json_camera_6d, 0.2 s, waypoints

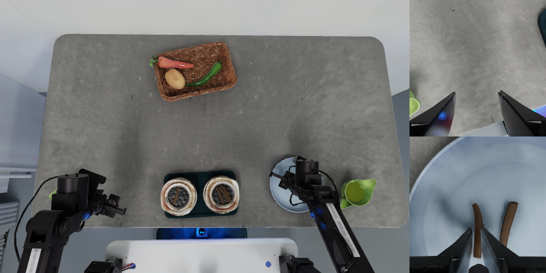R 303 162 823, 6 2 100, 91 42 -6, 9. L -293 179 684, 5 1 100, 94 34 -5, 44. Camera 853, 1 -18 -98
{"right": {"position": [0.303, 0.162, 0.823], "rotation": [0.417, -0.909, -0.003, 0.907, 0.416, -0.061], "gripper": 0.009}, "left": {"position": [-0.293, 0.179, 0.684], "rotation": [0.337, -0.942, -0.007, 0.940, 0.337, -0.052], "gripper": 0.044}}

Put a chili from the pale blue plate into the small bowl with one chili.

{"right": {"position": [0.282, 0.162, 0.799], "rotation": [0.426, -0.905, -0.006, 0.903, 0.426, -0.057], "gripper": 0.004}, "left": {"position": [-0.293, 0.179, 0.684], "rotation": [0.329, -0.944, -0.005, 0.943, 0.329, -0.050], "gripper": 0.045}}
